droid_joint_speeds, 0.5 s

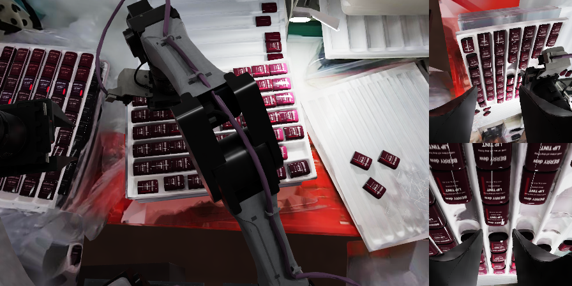R joints 29 133 112 -68 0 -69, 404 58 140, 2 1 -100, 99 14 2, 34. L joints 34 78 80 -78 6 -64, 236 231 314, 26 5 -96, 96 12 27, 49. Camera 42 -24 800, 37 5 -93, 3 -100 -4

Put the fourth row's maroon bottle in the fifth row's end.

[0.02, 0.06, 0.00, 0.00, 0.01, 0.00, 0.61, 0.00, 0.00, 0.00, 0.00, 0.00, 0.00, 0.44]
